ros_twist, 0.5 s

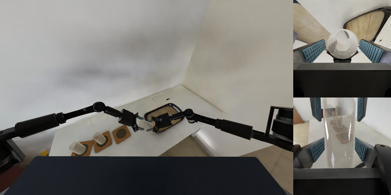R 454 -3 195, -7 88 -47, 100 8 0, 65. L 450 28 235, 6 -72 -69, 100 9 0, 83. Base. Camera 109 -2 844, 74 0 -68, 0 -100 0

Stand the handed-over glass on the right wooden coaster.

right_twist: {linear: {x: 0.000, y: 0.000, z: 0.000}, angular: {x: 0.00, y: 0.00, z: 0.00}}
right_gripper: {position: 0.060}
left_twist: {linear: {x: 0.001, y: -0.011, z: -0.013}, angular: {x: 0.00, y: 0.00, z: 0.01}}
left_gripper: {position: 0.066}
cmd_vel: {linear: {x: 0.000, y: 0.000}, angular: {z: 0.000}}
